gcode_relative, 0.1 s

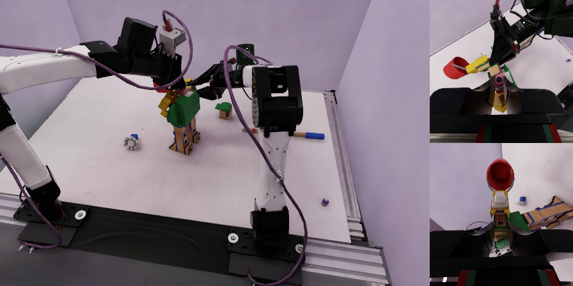R 404 -33 208, 15 95 -28, -10 -27 -96, 31. L 346 -11 263, 69 -56 -46, -61 -79 3, 17. Camera -346 -219 727, 70 11 -71, 15 -99 0

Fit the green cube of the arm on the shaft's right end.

T1 G91 G1 X0.0 Y-0.3 Z0.2 A-3.9 B0.9 C-0.1 S19.3
T2 G91 G1 X-0.4 Y0.2 Z0.2 A0.0 B0.0 C0.0 S3.6
